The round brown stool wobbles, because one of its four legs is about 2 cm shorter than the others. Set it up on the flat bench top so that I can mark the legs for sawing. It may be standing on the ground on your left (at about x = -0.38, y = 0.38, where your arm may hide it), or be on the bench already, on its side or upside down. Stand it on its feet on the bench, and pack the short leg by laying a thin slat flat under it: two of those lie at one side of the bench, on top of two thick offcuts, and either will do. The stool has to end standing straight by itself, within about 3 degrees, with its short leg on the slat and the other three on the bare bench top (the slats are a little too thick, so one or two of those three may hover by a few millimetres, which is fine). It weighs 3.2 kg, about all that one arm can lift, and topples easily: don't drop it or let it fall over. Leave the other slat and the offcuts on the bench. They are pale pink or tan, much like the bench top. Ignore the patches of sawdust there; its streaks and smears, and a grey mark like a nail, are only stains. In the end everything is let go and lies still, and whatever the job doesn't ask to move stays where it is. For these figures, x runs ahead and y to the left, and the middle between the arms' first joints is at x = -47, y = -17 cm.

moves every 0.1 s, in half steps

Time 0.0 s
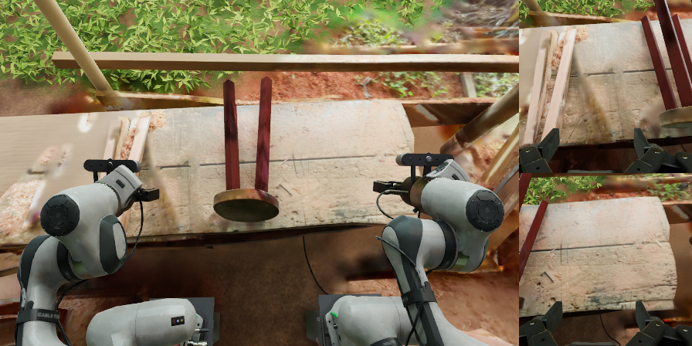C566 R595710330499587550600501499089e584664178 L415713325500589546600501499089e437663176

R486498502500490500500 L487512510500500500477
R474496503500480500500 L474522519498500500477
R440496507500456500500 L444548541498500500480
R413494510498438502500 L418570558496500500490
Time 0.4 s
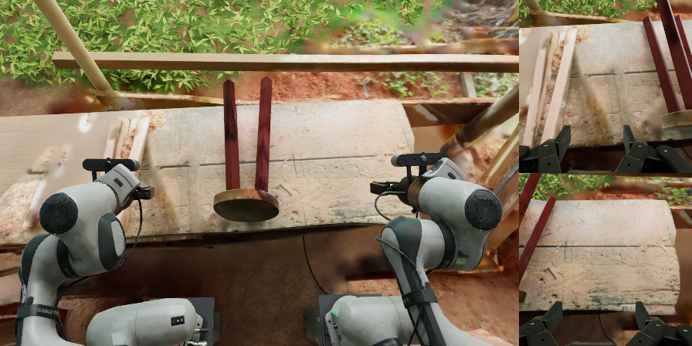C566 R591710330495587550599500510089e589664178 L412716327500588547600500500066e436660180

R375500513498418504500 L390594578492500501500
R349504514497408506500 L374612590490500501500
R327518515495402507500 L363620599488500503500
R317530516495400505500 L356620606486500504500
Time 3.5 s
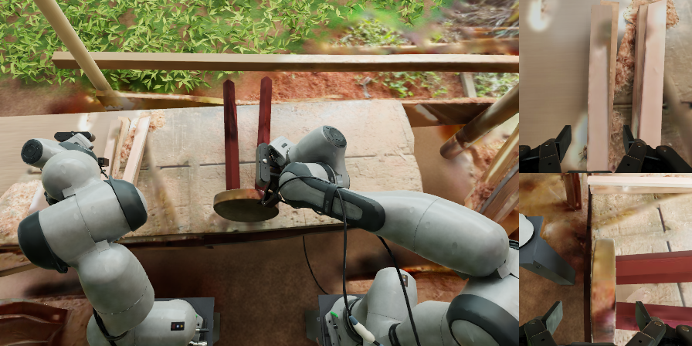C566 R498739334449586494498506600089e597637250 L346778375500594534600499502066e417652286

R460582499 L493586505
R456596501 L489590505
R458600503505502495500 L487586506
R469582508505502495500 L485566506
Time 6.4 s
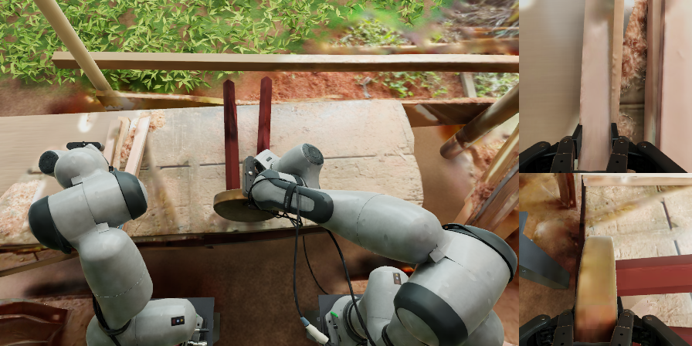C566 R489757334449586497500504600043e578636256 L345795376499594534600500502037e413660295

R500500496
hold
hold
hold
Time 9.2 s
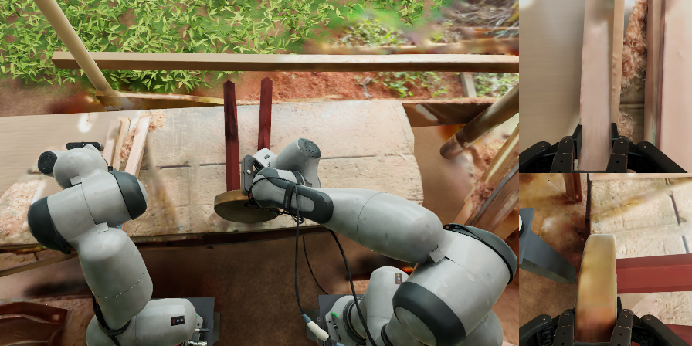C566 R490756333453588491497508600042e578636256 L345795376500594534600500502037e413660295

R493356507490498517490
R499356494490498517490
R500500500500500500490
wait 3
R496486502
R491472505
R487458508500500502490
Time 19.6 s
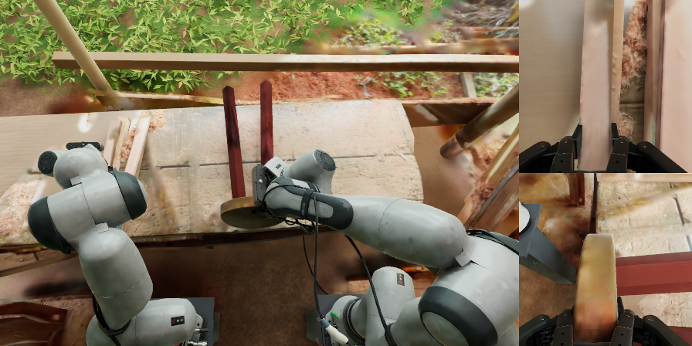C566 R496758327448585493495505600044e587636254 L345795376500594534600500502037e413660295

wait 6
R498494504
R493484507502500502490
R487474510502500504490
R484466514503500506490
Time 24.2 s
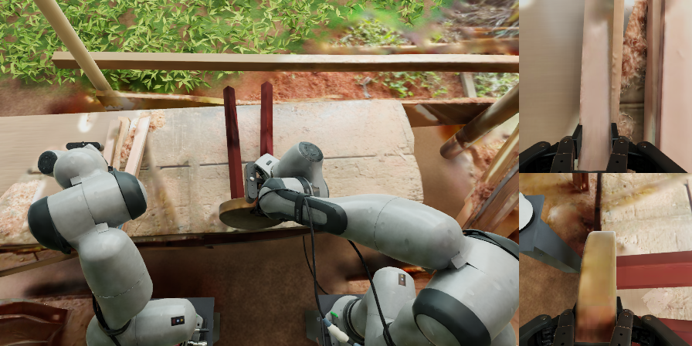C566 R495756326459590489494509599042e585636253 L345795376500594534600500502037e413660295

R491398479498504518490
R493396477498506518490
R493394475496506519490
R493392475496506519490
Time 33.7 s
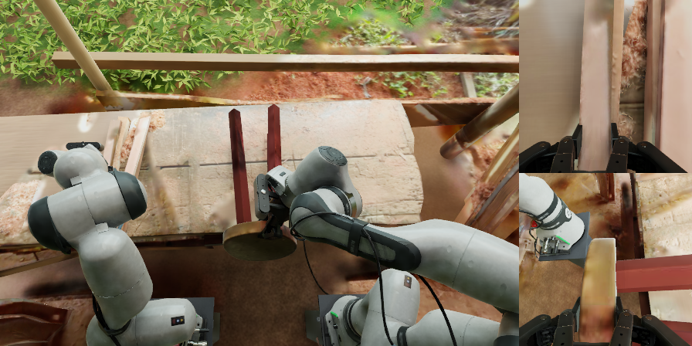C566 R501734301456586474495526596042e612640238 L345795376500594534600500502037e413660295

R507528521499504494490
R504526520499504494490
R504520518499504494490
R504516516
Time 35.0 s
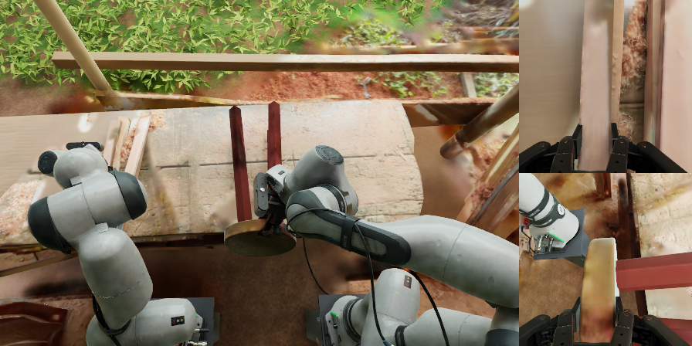C566 R501738304457587475497526596043e609639240 L345795376500594534600500502037e413660295

hold
R504498498
R504498498
R503498496
R503498496
R505506491502500500490
R505514487506500499490
R506524483510500501490
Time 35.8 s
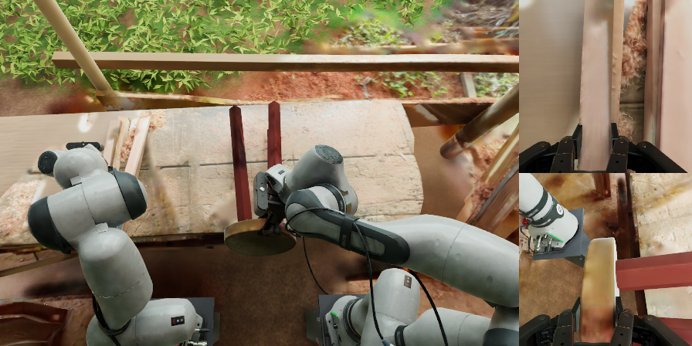C566 R501738304458587475497526596043e609639240 L345795376500594534600500502037e413660295

R506534479514500500490
R505540477518500502490
R507538477520500502490
R507538477523500503490
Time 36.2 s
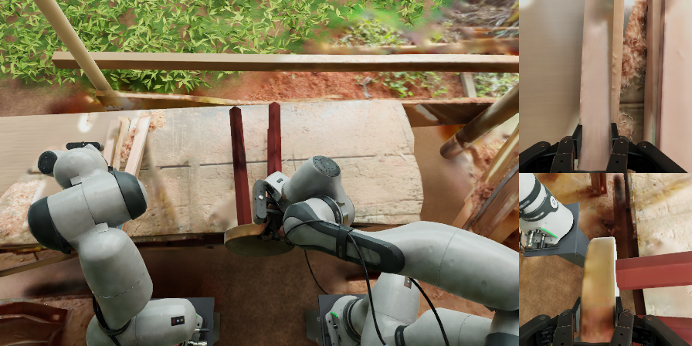C566 R501744302459589480498521598043e609639239 L345795376500594534600500502037e413660295

R509536477525500503490
R509538477523500505490
R509540477523500505490
R509542475523500505490
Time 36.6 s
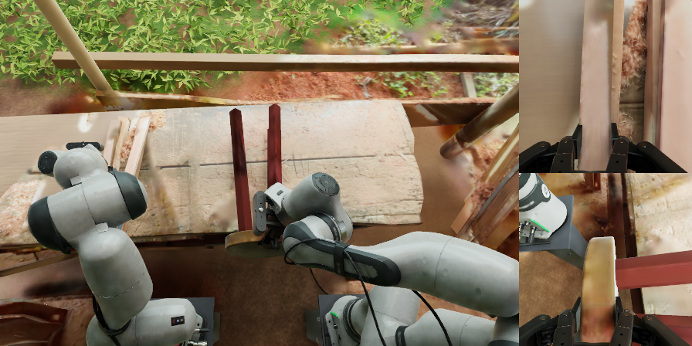C566 R502751299459590486498514599043e609639238 L345795376500594534600500502037e413660295

R509544475523498505490
R507546475521498508490
R505548475521498508490
R505548475521498508490
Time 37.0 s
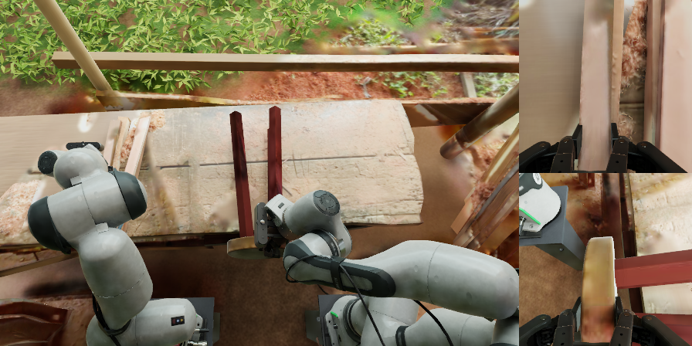C566 R503759296459591493499507600042e609639238 L345795376500594534600500502037e413660295

R503548477521496508490
R501546478519496506490
R500544480517496506490
R500538482515496506490
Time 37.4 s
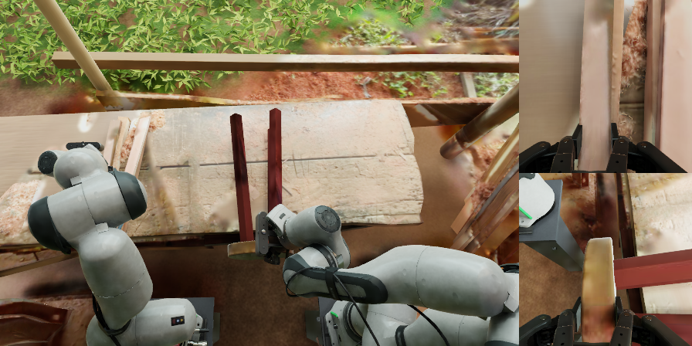C566 R502764294456590499501502600042e606638239 L345795376500594534600500502037e413660295

R504542481517494504490
R516550482516490498490
R526558481515488492490
R534564480513486488490
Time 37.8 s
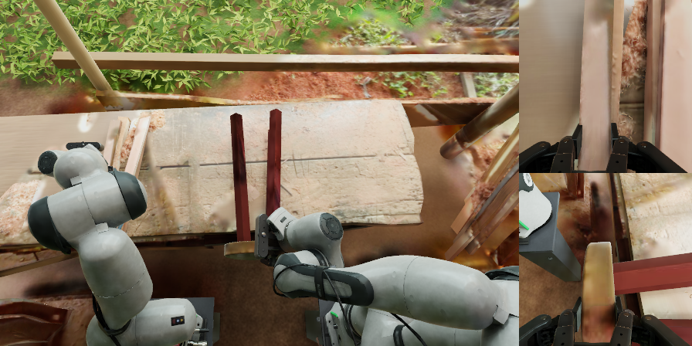C566 R499764294451587503503499600042e602637237 L345795376500594534600500502037e413660295

R540570479510486487490
R542570479510486485490
R542570479508486483490
R544570481508486483490
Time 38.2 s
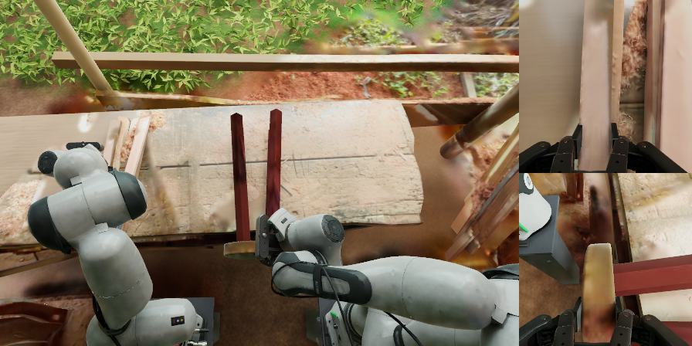C566 R499764294449586504503498600042e602637238 L345795376500594534600500502037e413660295

R544570481508486481490
R544570481508486481490
R544570481508486481490
R544570481508486481490
R544570481508486481490
R544570481508486481490
R544570481508486481490
R544570481508486481490
R544570481508486481490
R544570481508486481490
R500500500500500500490
hold
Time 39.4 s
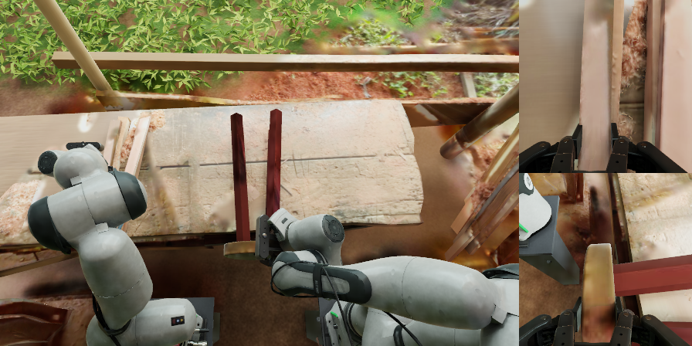C566 R498764294449586503504498600042e602637238 L345795376500594534600500502037e413660295

hold
hold
R506502499
R506502499
R506502499
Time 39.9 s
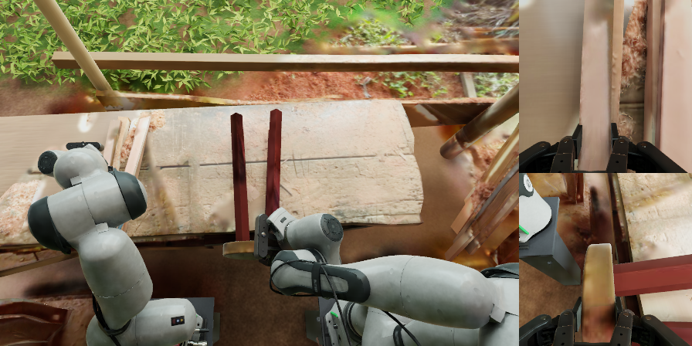C566 R498764294449586503504499600042e601637238 L345795376500594534600500502037e413660295

R506502499502498500539
R506502499502498500539
R506502499502498500539
R517516492502496496531
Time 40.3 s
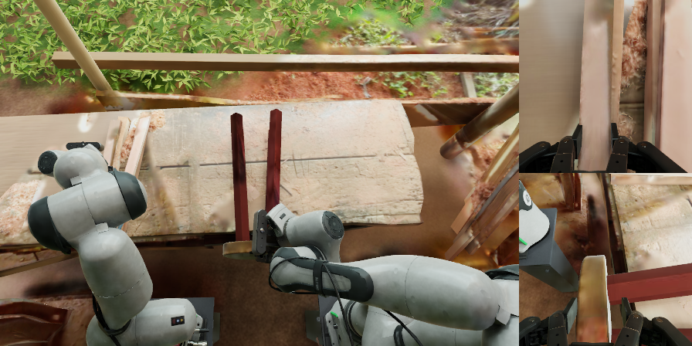C566 R495759297445584505506498600063e602637237 L345795376500594534600500502037e413660295

R530538480501496492522
R533548474499494488512
R527544477501494490500
R518530486501496492500
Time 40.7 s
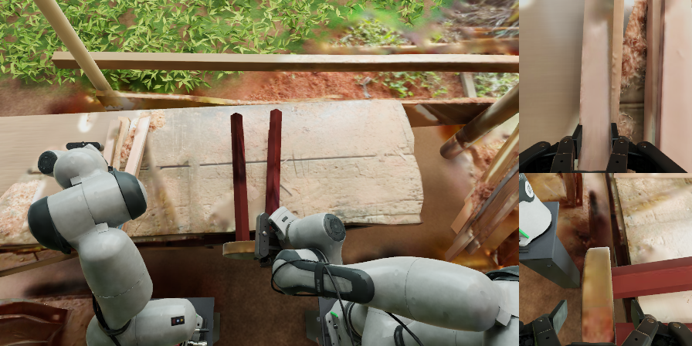C566 R498763294448585504504498600080e603637237 L345795376500594534600500502037e413660295

R509516495
R500506502
R497502504
R497500504
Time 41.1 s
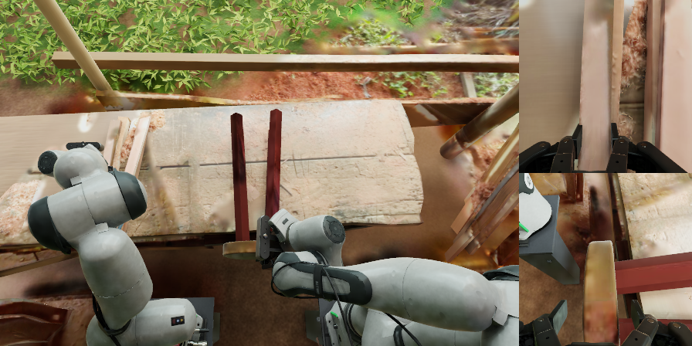C566 R499765293449586504504498600080e602637237 L345795376500594534600500502037e413660295

R496498502
R494496503
R498492502500498498500
R500488502501498494500
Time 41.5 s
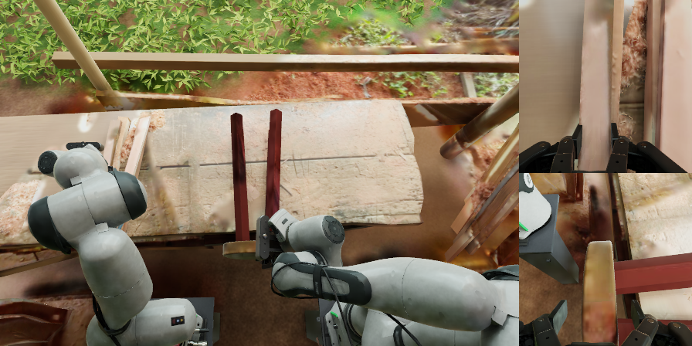C566 R499764294450586504503496600080e601637236 L345795376500594534600500502037e413660295

R508482499500498486500
R516478496500500480500
R522470495499500476500
R526464497501500474500
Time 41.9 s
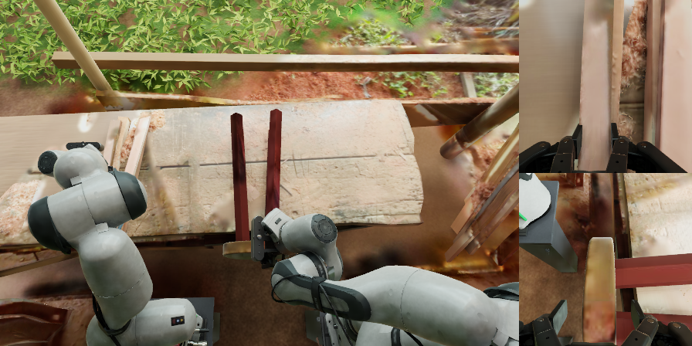C566 R500762294459591505499494600080e599637229 L345795376500594534600500502037e413660295

R528464497501502478500
R528466499502502480500
R524476497499504488500
R520484498497504492500
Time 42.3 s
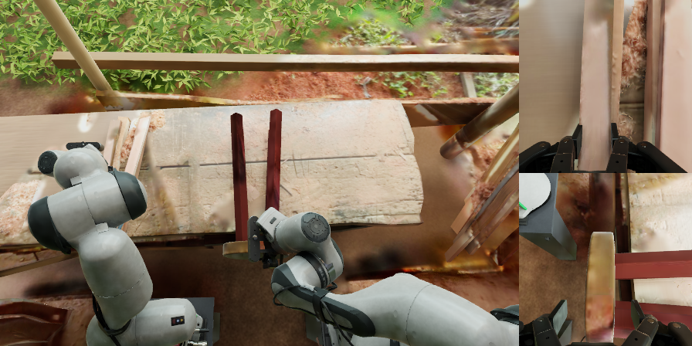C566 R502759294467594506497493600080e599639222 L345795376500594534600500502037e413660295

R516490498498504496500e502508470
R514492498498504496500e501508474
R512492497498504496500
R509490495496504498500
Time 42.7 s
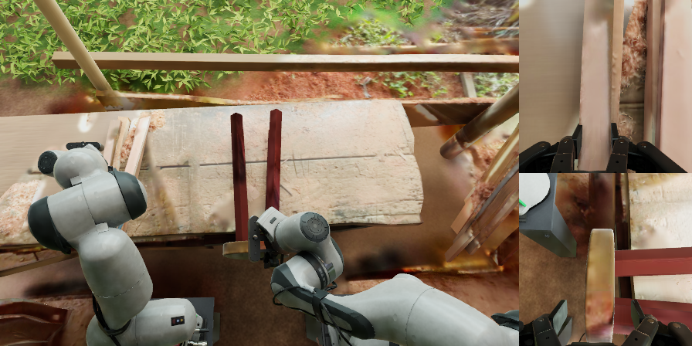C566 R503759294469595506497493600080e599639220 L345795376500594534600500502037e413660295

R508490497
R504492498
R502496498
hold
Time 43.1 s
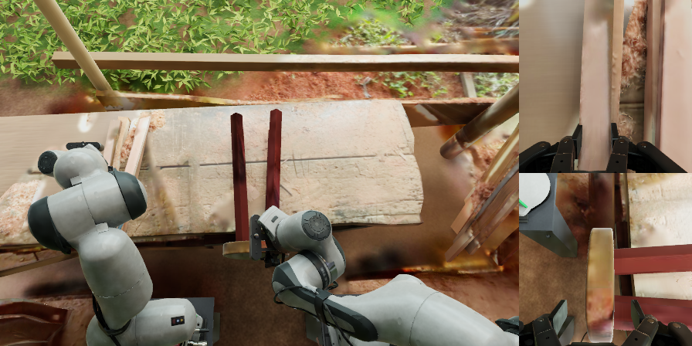C566 R504757294469595505498494600080e599640218 L345795376500594534600500502037e413660295

hold
R500504498
hold
hold
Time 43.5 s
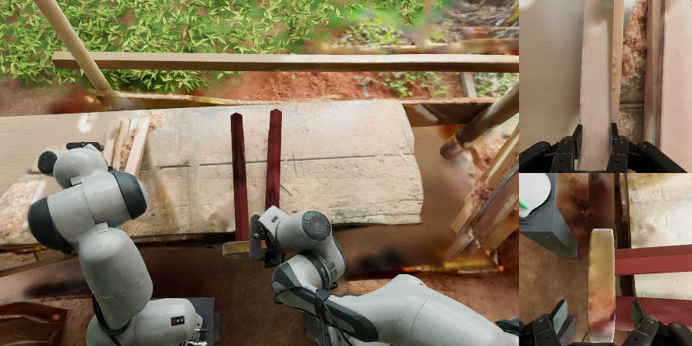C566 R503757293469595505499494600080e599640218 L345795376500594534600500502037e413660295

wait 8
R494514503
R488528503
R482550504
R474566505
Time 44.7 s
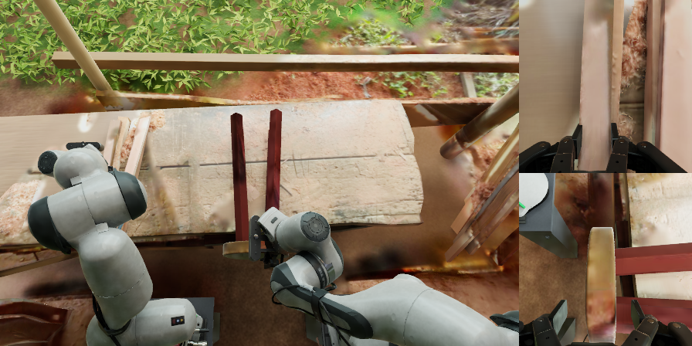C566 R503761293468595505500494600080e597638221 L345795376500594534600500502037e413660295

R474570505
R475566507
R479554507
R479542509
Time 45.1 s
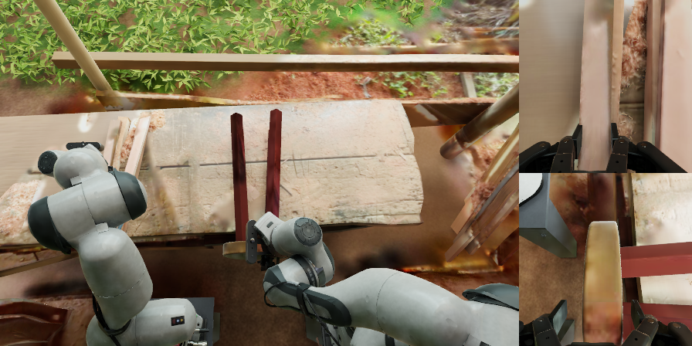C566 R501770293469595505500494600080e589636230 L345795376500594534600500502037e413660295

R479524511
R481512510
R485502510
R487498510
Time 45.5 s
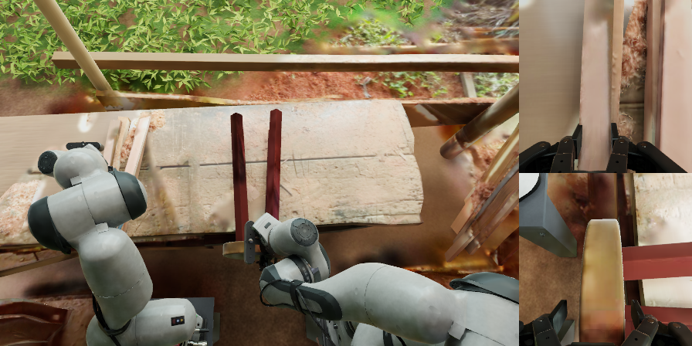C566 R500773293470595505500495600080e585635234 L345795376500594534600500502037e413660295

R487496510
R489496509
R491498507
R495500505
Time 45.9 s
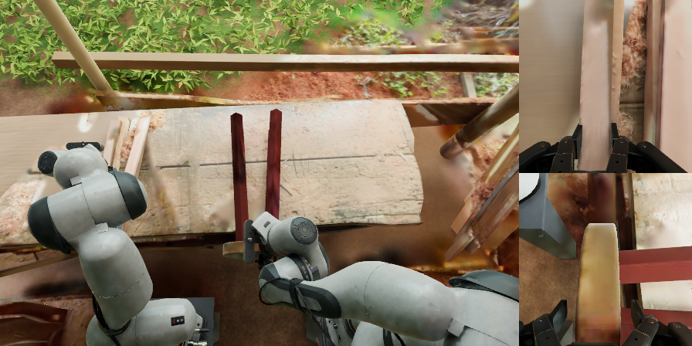C566 R499772294469595505499494600080e585635235 L345795376500594534600500502037e413660295

R496502502
hold
hold
hold
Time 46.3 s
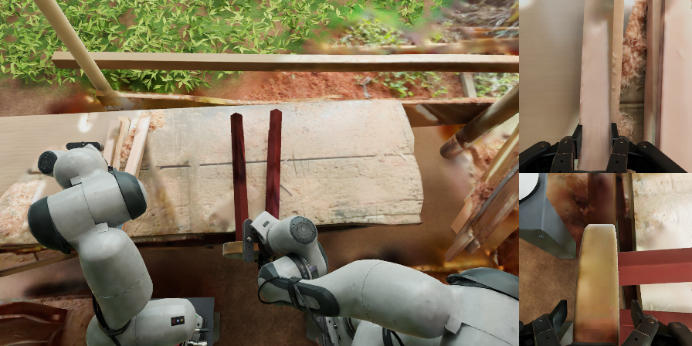C566 R498773294469595505499494600080e584635235 L345795376500594534600500502037e413660295

hold
R502498500500500500460
R502498500500500500460
R502498500500500500460
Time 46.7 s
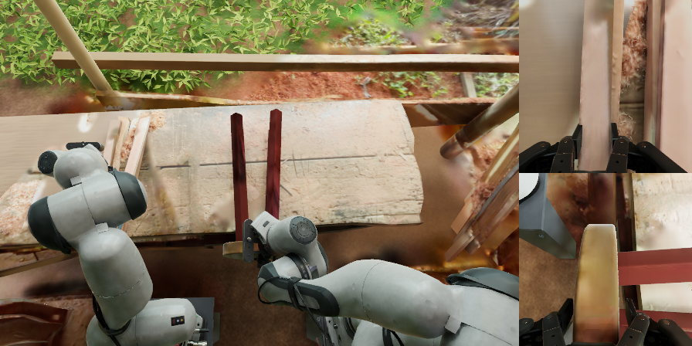C566 R498773294469595505499494600063e584635235 L345795376500594534600500502037e413660295

R502498500500500500460
R502498500500500500460
R502498500500500500460
R502498498500500500460
